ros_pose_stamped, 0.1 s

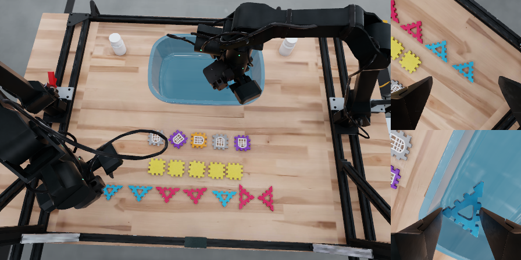R 61 -87 121, 1 0 -100, 87 49 1, 41. L -247 247 148, -19 -16 -97, -61 79 -1, 79. Camera -308 5 778, 32 1 -95, 4 -100 1
right_pose: {position: {x: 0.0609, y: -0.0869, z: 0.1212}, orientation: {x: 0.507, y: 0.862, z: 0.001, w: 0.005}}
right_gripper: {position: 0.0413}
left_pose: {position: {x: -0.2472, y: 0.2474, z: 0.1475}, orientation: {x: 0.321, y: -0.939, z: 0.046, w: 0.117}}
left_gripper: {position: 0.0790}

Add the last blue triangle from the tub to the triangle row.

right_pose: {position: {x: 0.0316, y: -0.1034, z: 0.1285}, orientation: {x: 0.461, y: 0.887, z: -0.001, w: 0.006}}
right_gripper: {position: 0.0337}
left_pose: {position: {x: -0.2473, y: 0.2473, z: 0.1476}, orientation: {x: 0.322, y: -0.938, z: 0.046, w: 0.117}}
left_gripper: {position: 0.0798}
